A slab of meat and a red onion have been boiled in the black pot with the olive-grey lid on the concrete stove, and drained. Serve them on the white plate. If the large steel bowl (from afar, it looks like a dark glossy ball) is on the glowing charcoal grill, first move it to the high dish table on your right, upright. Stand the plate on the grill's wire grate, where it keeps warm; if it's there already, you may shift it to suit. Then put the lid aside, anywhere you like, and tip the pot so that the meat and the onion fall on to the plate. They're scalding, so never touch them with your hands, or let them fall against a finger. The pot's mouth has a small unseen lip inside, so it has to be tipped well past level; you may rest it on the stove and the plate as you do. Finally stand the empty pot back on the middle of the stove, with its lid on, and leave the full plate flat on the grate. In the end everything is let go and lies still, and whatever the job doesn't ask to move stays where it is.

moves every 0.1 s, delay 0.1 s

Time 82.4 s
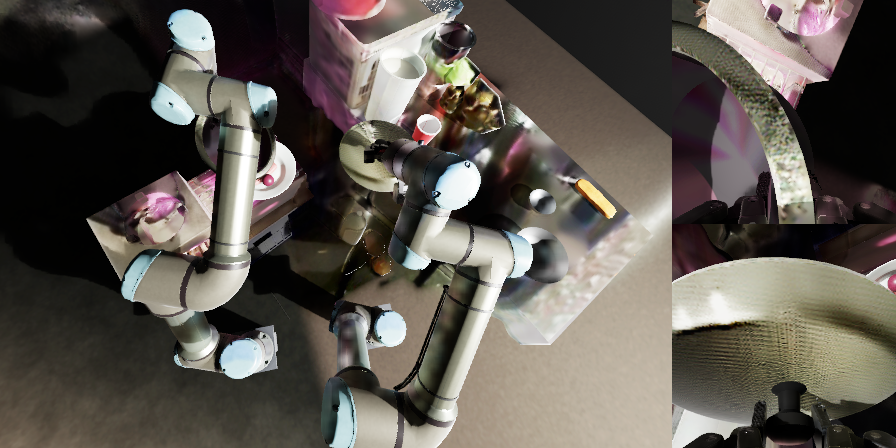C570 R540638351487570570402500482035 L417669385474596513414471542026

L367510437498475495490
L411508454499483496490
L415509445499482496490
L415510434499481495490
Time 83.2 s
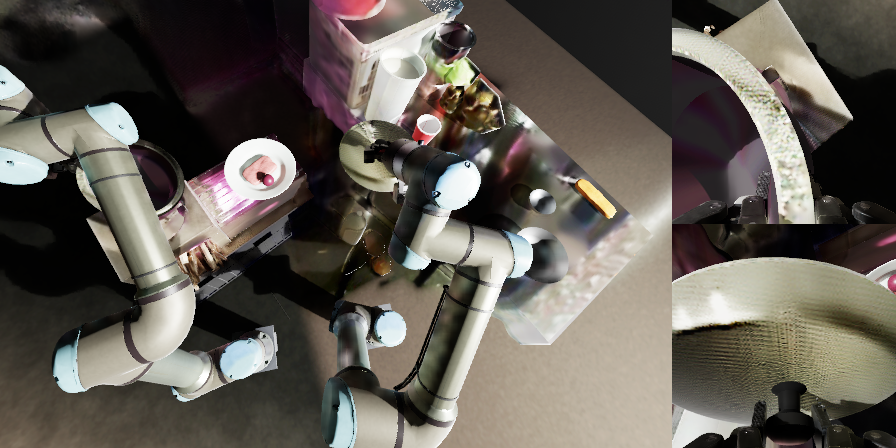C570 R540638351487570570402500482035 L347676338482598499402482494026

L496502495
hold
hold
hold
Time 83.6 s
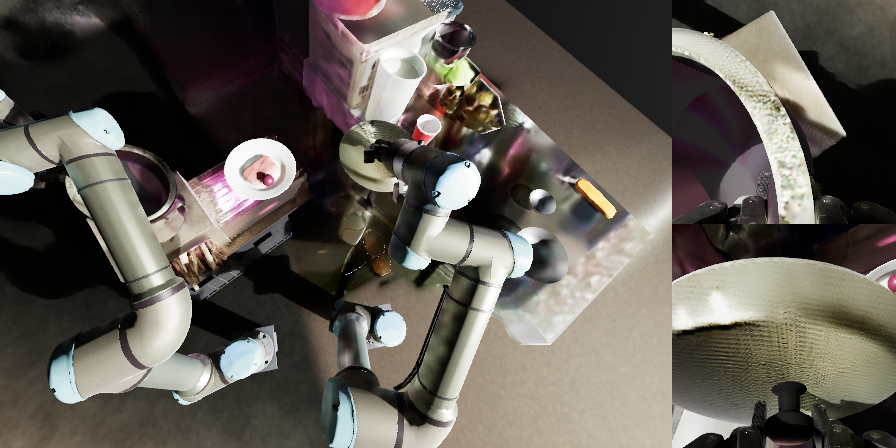C570 R540638351487570570402500482035 L344676334483599499402483491026

hold
L499507499499499498490
L497522495499496492490
L494542489498492483490
L492558483498488475490
L491563480499485471490
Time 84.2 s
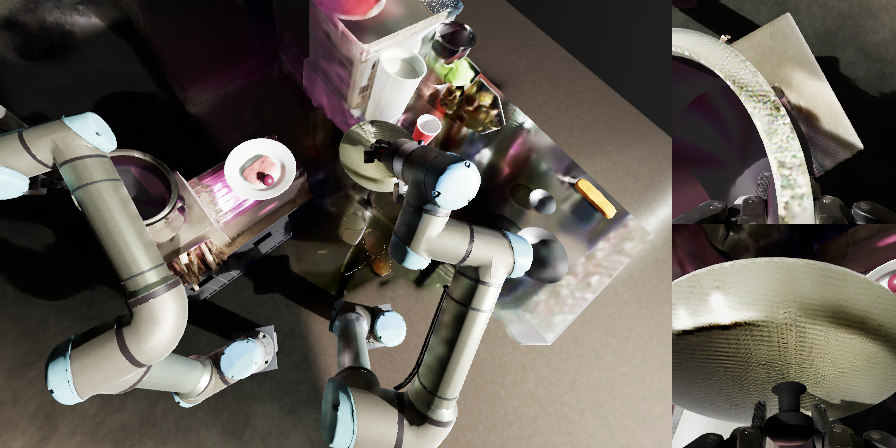C570 R540638351487570570402500482035 L343685331496600497401496484026

L490562479501483470490
L490553481502483472490
L491541485502485477490
L495525491502490485490
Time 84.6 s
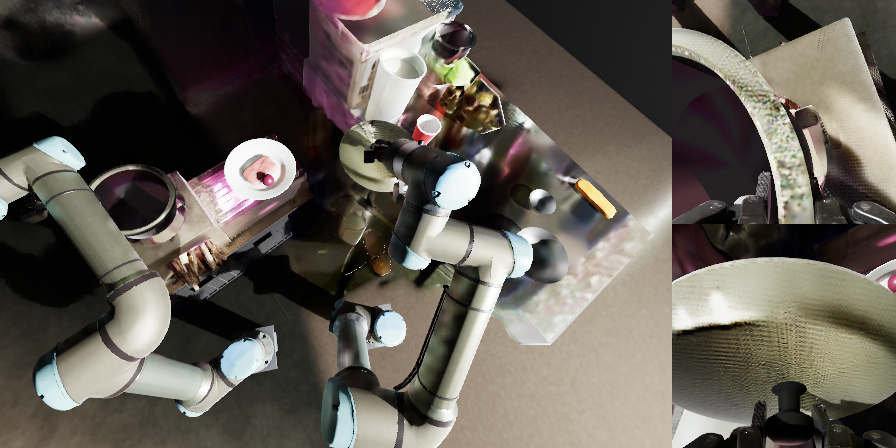C570 R540638351487570570402500482035 L339705324531595502411530465026

L498513496501495493490
L500504499
L500502500
hold
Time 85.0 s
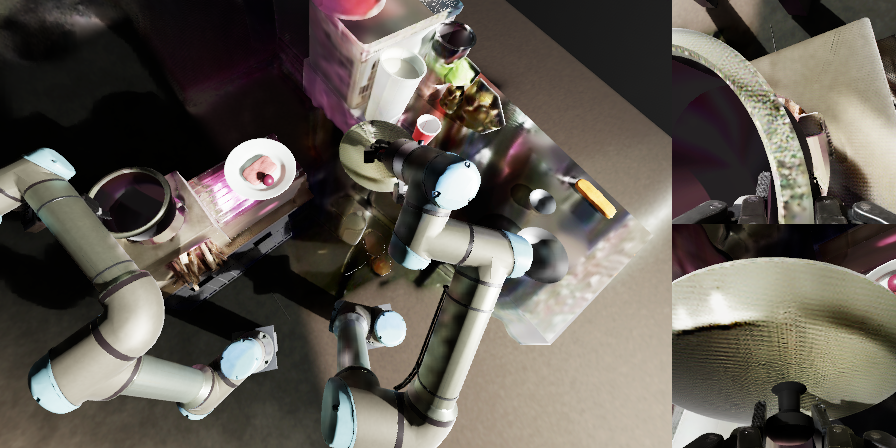C570 R540638351487570570402500482035 L338710323540592506417539460026

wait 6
L500501500
L500502500
L500503500
L500503500
L500503500
L500503500
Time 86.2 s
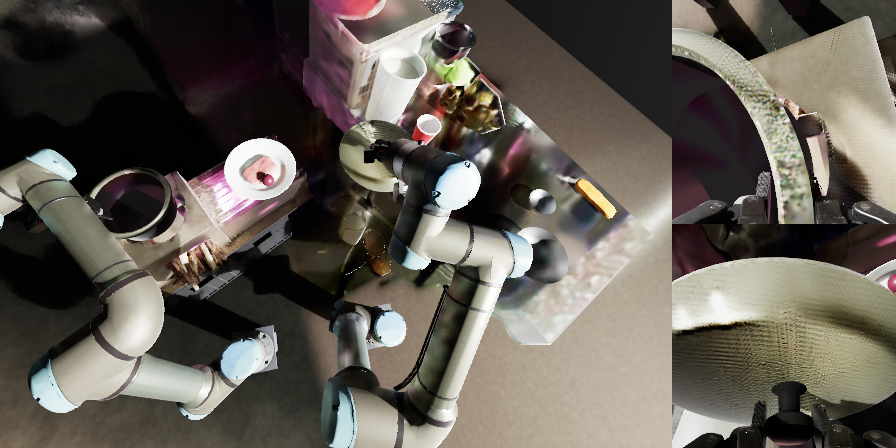C570 R540638351487570570402500482035 L338711323540591506417539460026

L501503500
hold
L501501500
L500500500
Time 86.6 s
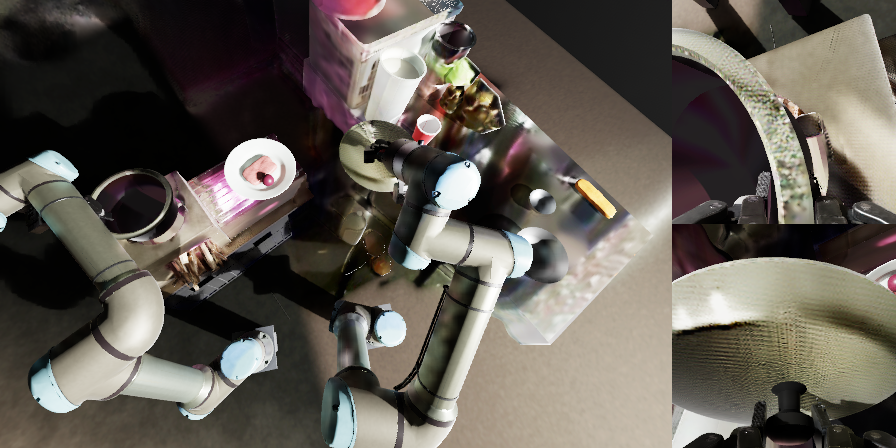C570 R540638351487570570402500482035 L338713323540591506417539460026

L500501500
L501501500
L501502500
L501501500
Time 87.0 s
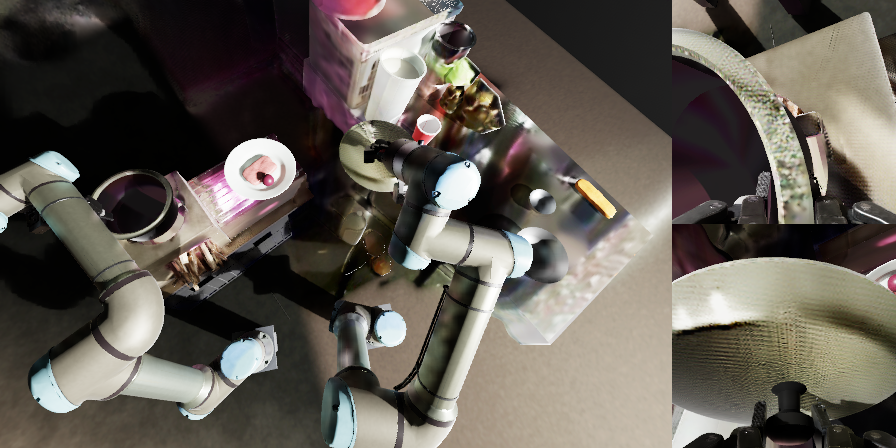C570 R540638351487570570402500482035 L338713323540591506417539460026

L500500500
hold
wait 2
L500500500500500500540
L500500500500500500540
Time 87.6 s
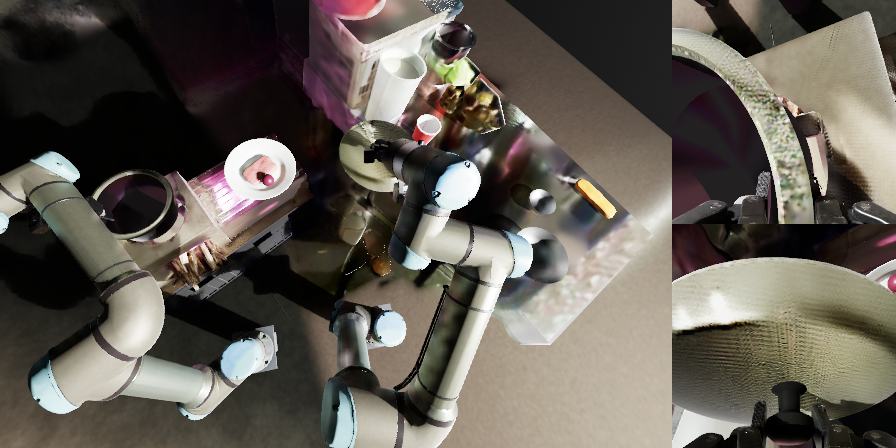C570 R540638351487571570402500482035 L338713323540591506417539460026

L500500500500500500540
L500500500500500500530
L492481499500500500517
L484463498
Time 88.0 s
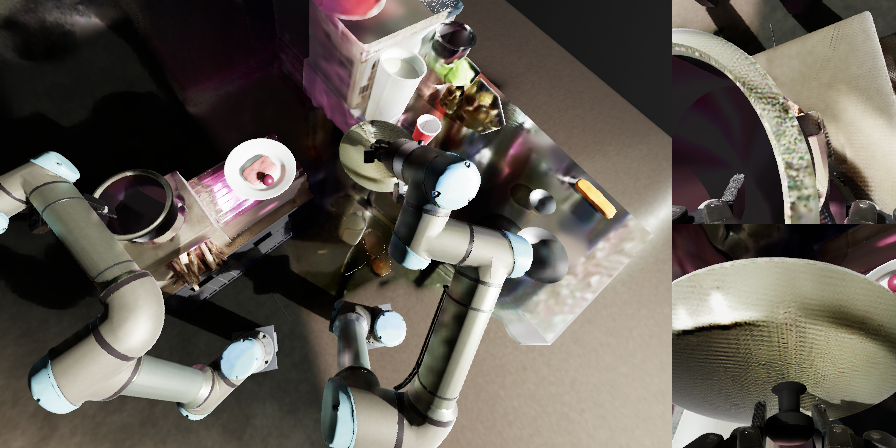C570 R540638351487571570402500482035 L338713323540591506417539460064

L477449496501500501500
L477452495501499501500
L481454492506497504500
L484458490511495507500
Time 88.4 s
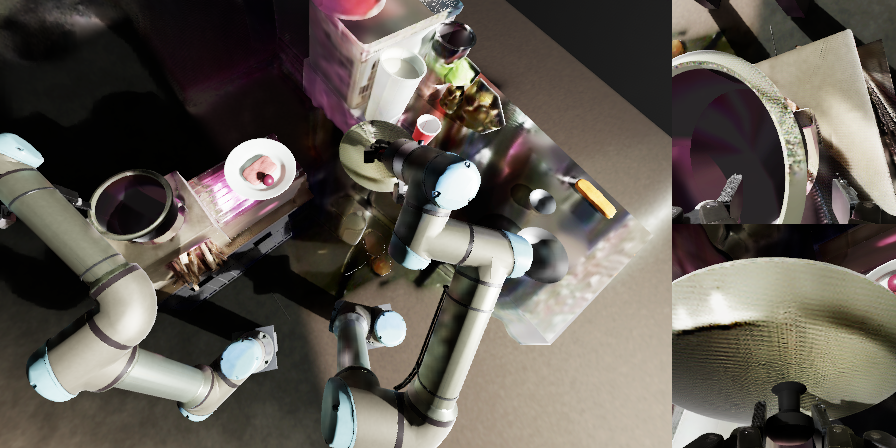C570 R540638351487571570402500482035 L331696321539592508417538460065

L489463487515494510500
L491463487515494510500
L492465486515494510500
L492465487515494510500
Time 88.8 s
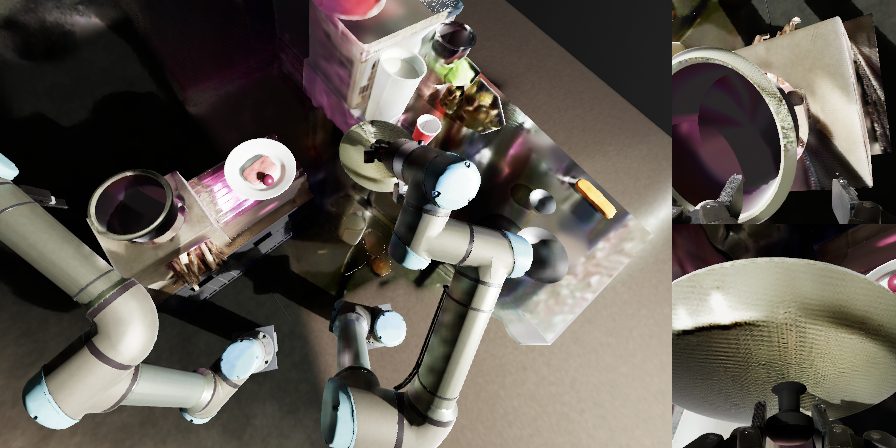C570 R540638351487571570402500482035 L327682317526593526415535461065

L491467486515494510500
L492466487515494510500
L495479491509496506500
L498490496504498502500
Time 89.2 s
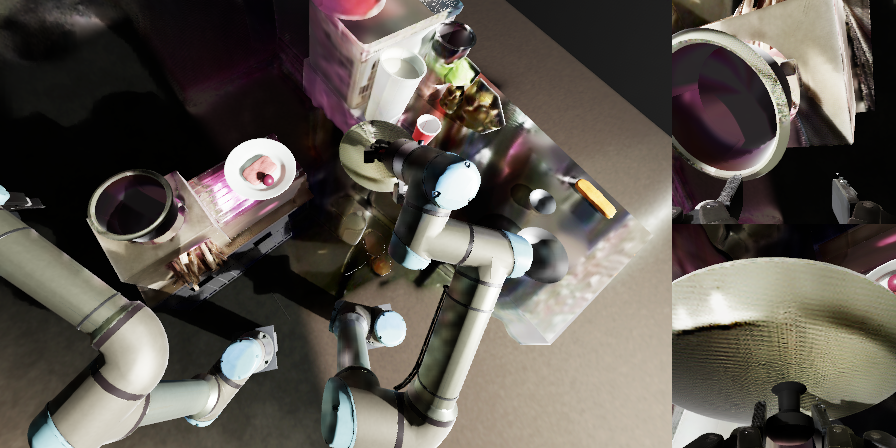C570 R540638351487571570402500482035 L324670312512589544414531461065

hold
hold
hold
hold
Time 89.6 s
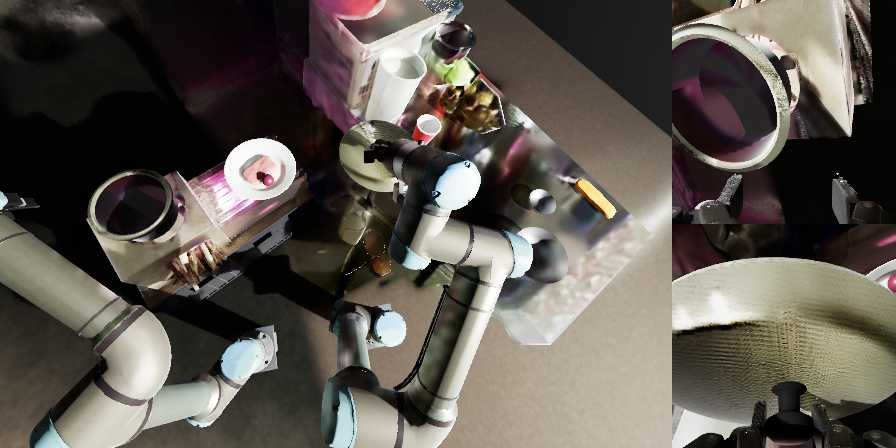C570 R540638351487571570402500482035 L324668312511588546414531460065

R497500503
R489499511500497500490
R475498524500493500490
R458499537499489500490
R438502547499486500490
R418506553499484500490
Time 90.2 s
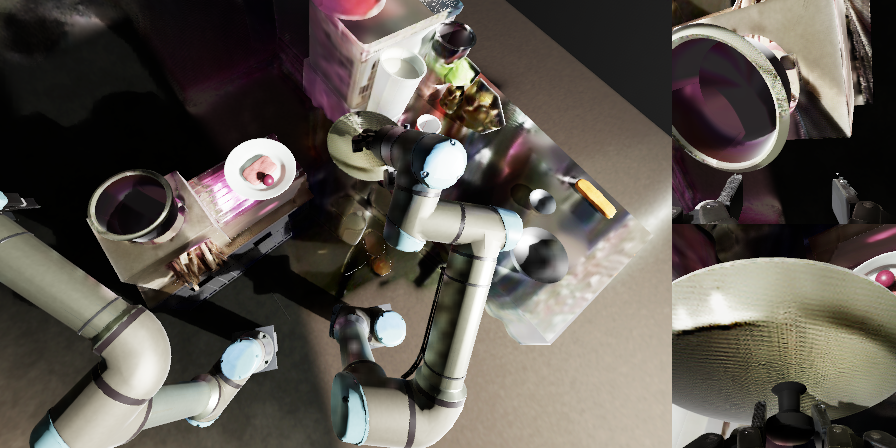C570 R529637360481571568404500473035 L324669312511588546414532460065

R396512554500482500490
R373520549500481500490
R351531538500480500490
R398523520500487500490
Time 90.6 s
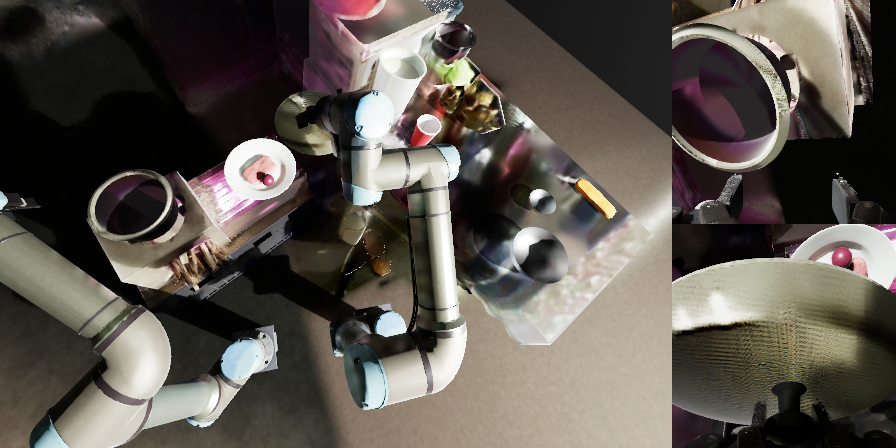C570 R490642378466571562412500452035 L324669312511588546414532460065

R388530508500486500490
R369537494500485500490
R380535493500486500490
R381539478500487500490
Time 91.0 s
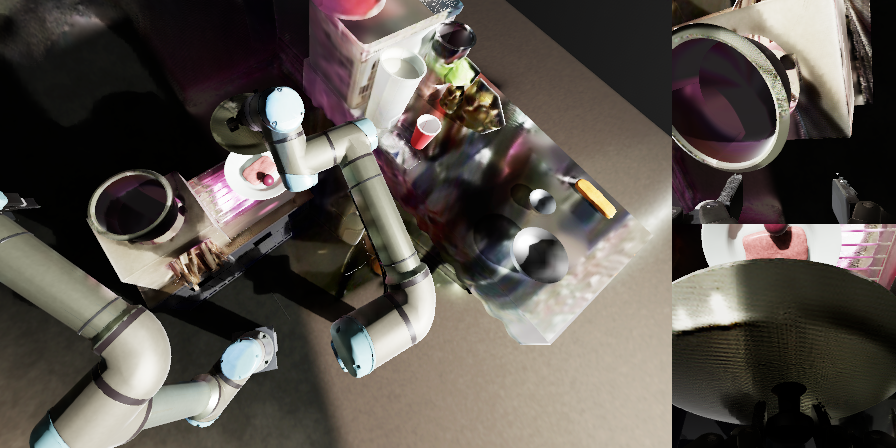C570 R444654379455571554423500436035 L324669312511588546414532460065

R370547462501485500490
R382542463500487500490
R395544454500488500490
R395546442500489500490
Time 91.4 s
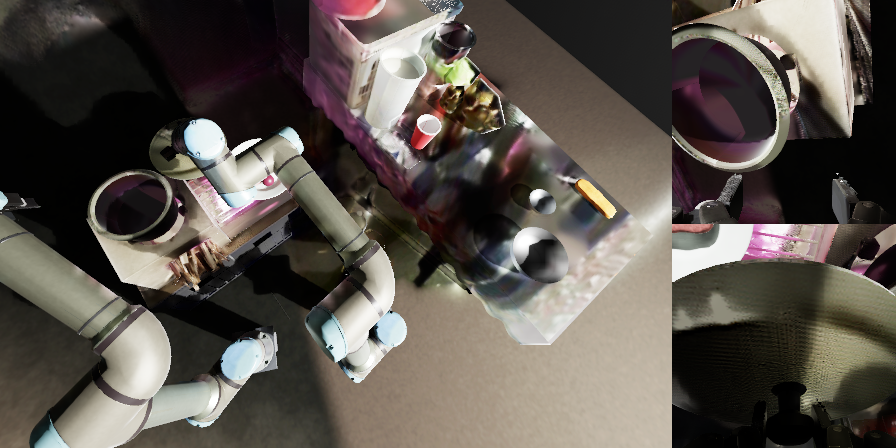C570 R404669367447571546435500424035 L324669312511588546414532460065

R405542446500489500490
R424538448500491500490
R433536447500492500490
R422543434500490500490
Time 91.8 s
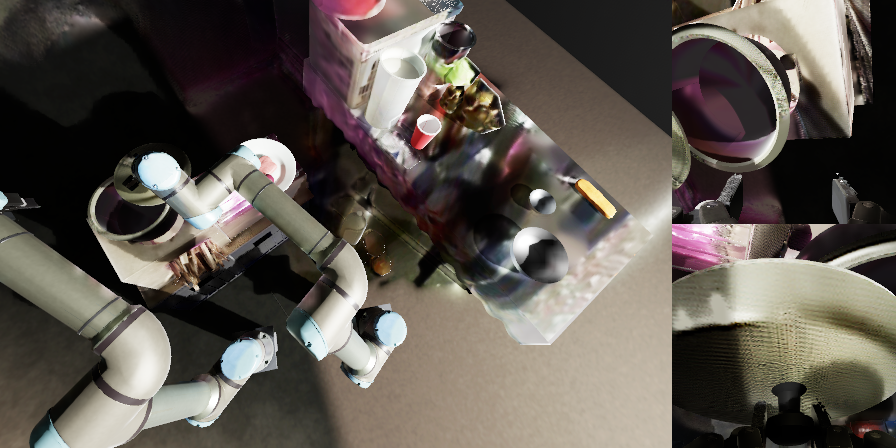C570 R372683347441571539445500417035 L324669312511588546414532460065

R453527458500495500490
R480512482
R495503496
hold
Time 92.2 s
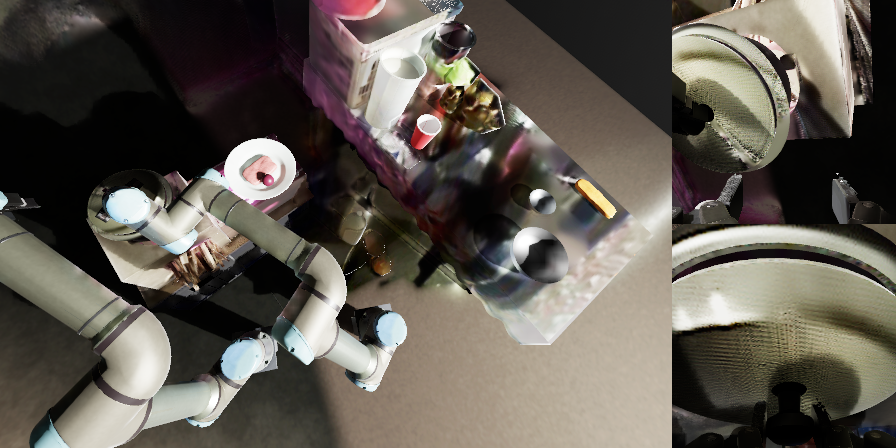C570 R356692332439571535450500413035 L324669312511588546414532460065

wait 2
R500501500
R500502500
R500504500
R500504500
R500504500
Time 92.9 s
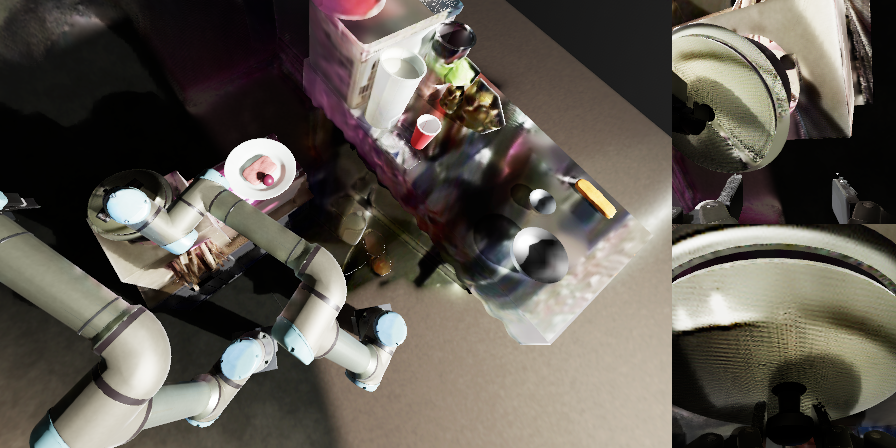C570 R356693332439571535450500413035 L324669312511588546414532460065

R500503500
R500503500
R500503500
R501503500
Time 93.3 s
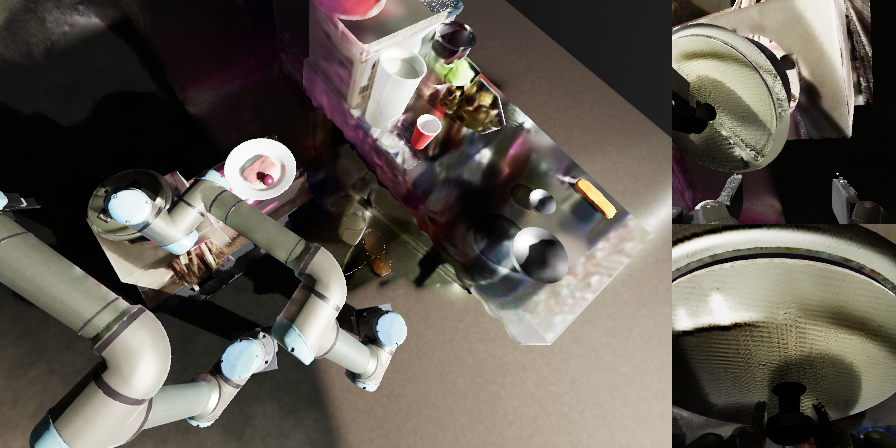C570 R356694333439571535450500413035 L324669312511588546414532460065

R501504500
R501503500
R500501500
R500501500
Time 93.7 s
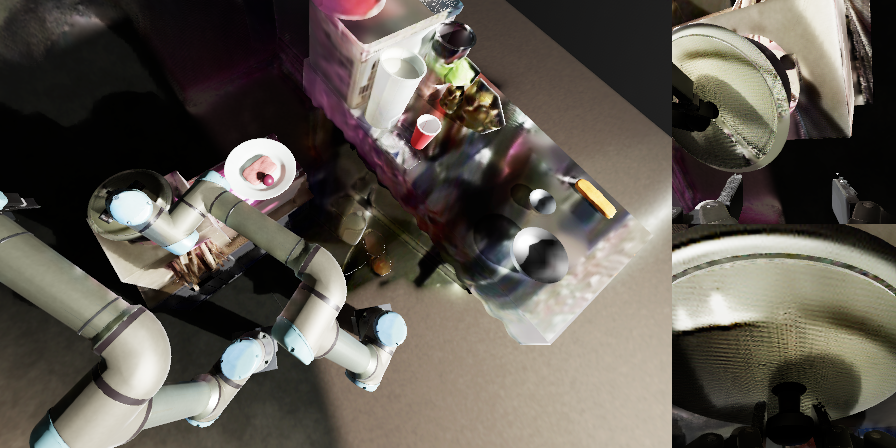C570 R356695333439571535450500413035 L324669312511588546414532460065

R500502500
R501503500
R501503500
R500500500
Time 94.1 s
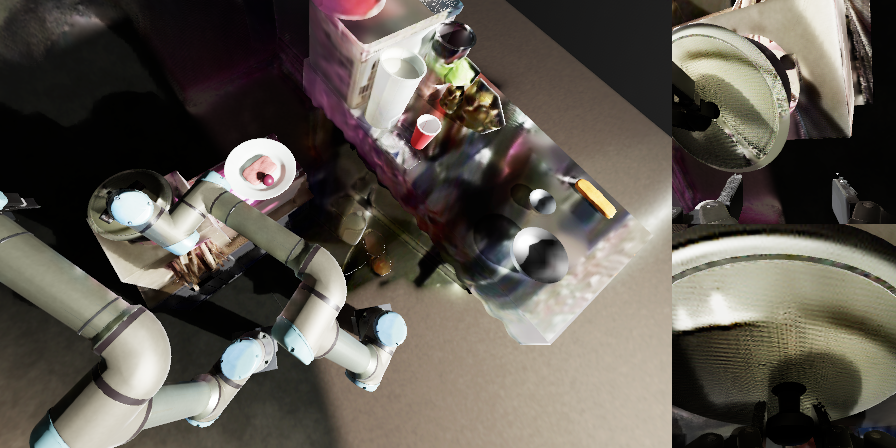C570 R356696333439571535450500413035 L324669312511588546414532460065

hold
R500499500
hold
hold
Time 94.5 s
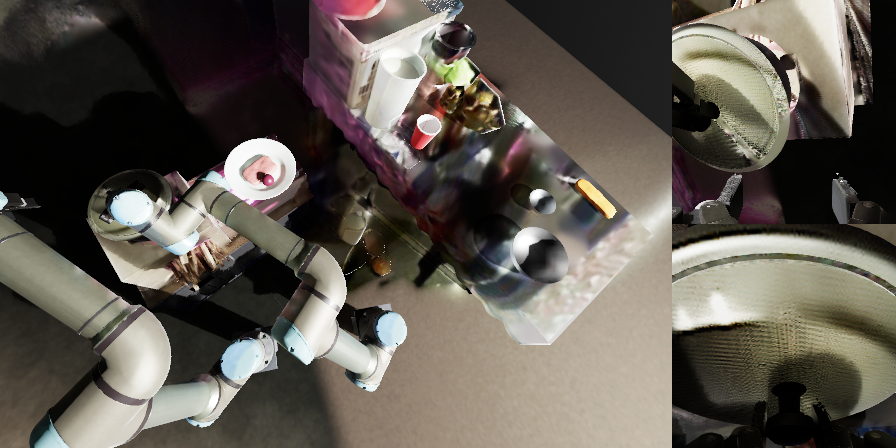C570 R356695333439571535450500413035 L324669312511588546414532460065

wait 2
R500500500500500500527
R500500500500500500527
R500500500500500500527
R500499500500500500519
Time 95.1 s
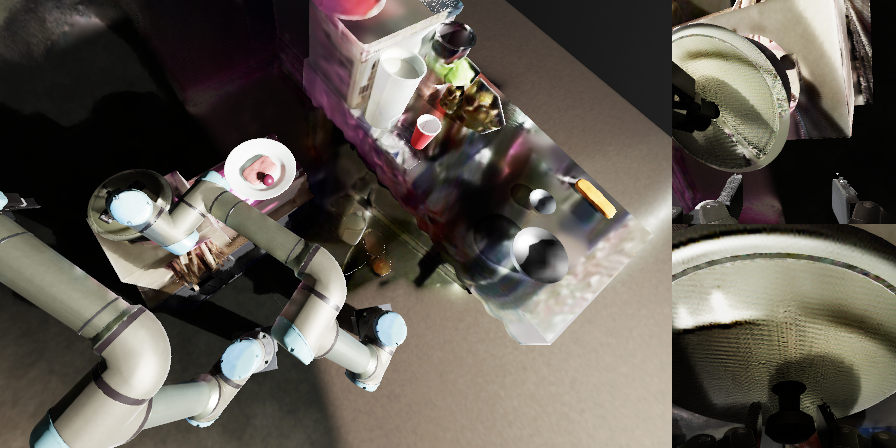C570 R356695333439571535450500413049 L324669312511588546414532460065

R511481493500500500532
R522462487500500500525
R532447481500500501525
R532445481500500501512
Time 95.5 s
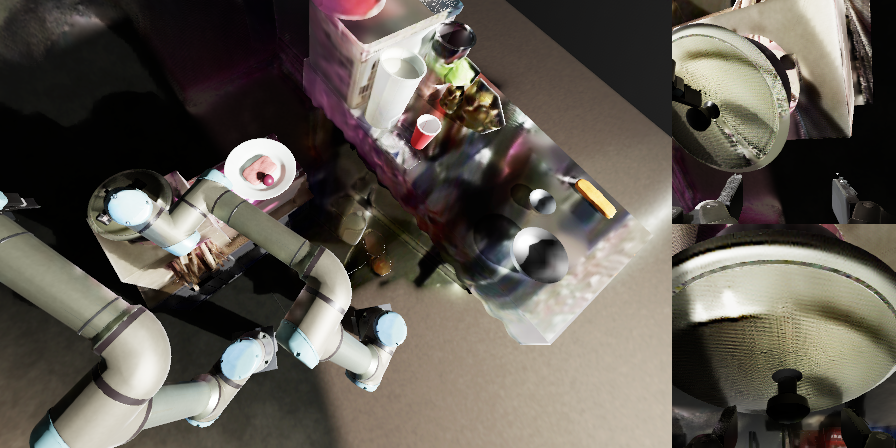C570 R361688330439571535450500413081 L324669312511588546414532460065

R532447481
R532446481
R521463488
R510482495
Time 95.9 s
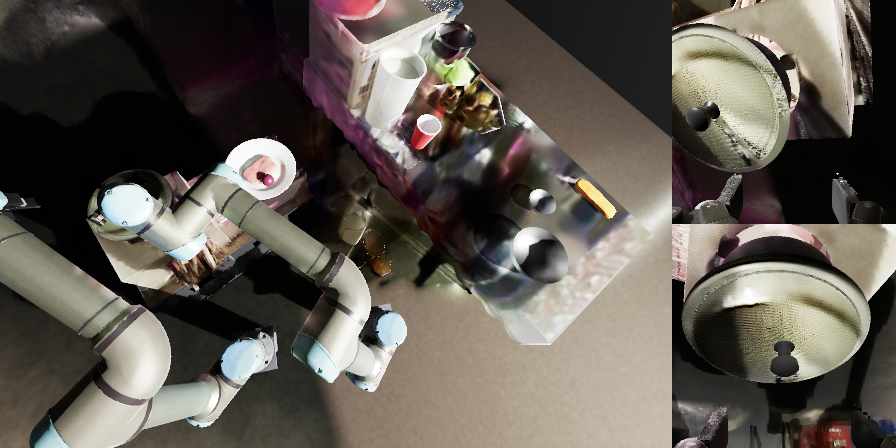C570 R372670324439571535450500413087 L324669312511588546414532460065

R501497500
hold
hold
hold
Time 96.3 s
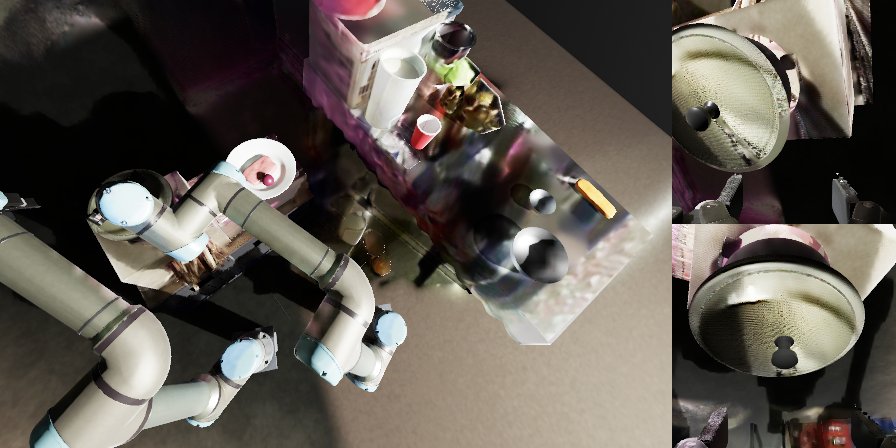C570 R373667323438571535450499413087 L324669312511588546414532460065

hold
hold
hold
hold
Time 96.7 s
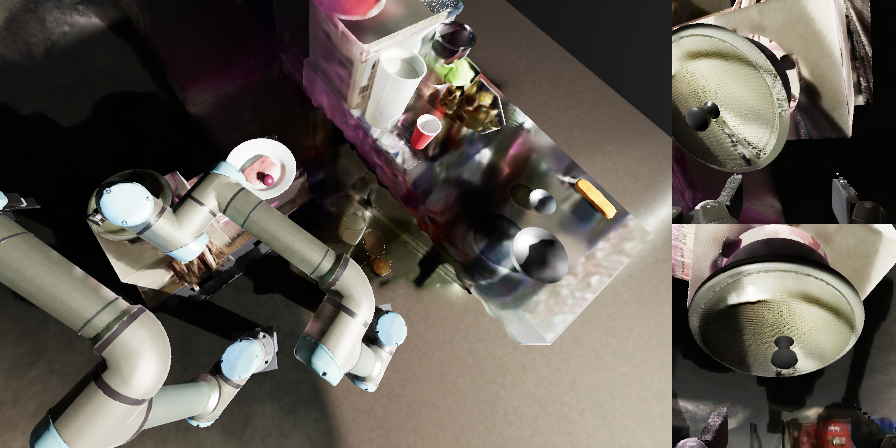C570 R373667323438571535450499413087 L324669312511588546414532460065

hold
hold
hold
hold
